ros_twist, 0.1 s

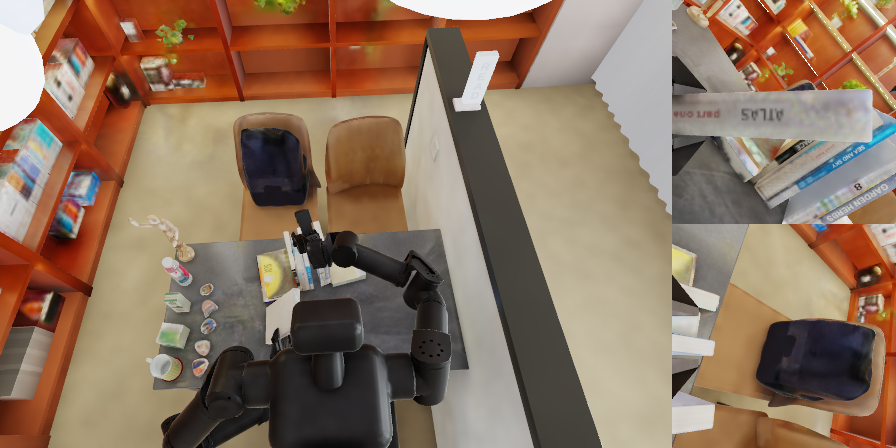R 530 96 292, 69 31 -66, 36 -93 -7, 32. L 220 187 103, 98 14 -15, 2 -80 -59, 26. Camera -109 -29 1480, 49 0 -87, -5 -100 -2

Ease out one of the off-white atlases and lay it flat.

right_twist: {linear: {x: 0.000, y: 0.000, z: 0.000}, angular: {x: 0.00, y: 0.00, z: 0.00}}
right_gripper: {position: 0.031}
left_twist: {linear: {x: -0.028, y: 0.116, z: -0.013}, angular: {x: 0.39, y: 0.09, z: -0.13}}
left_gripper: {position: 0.000}
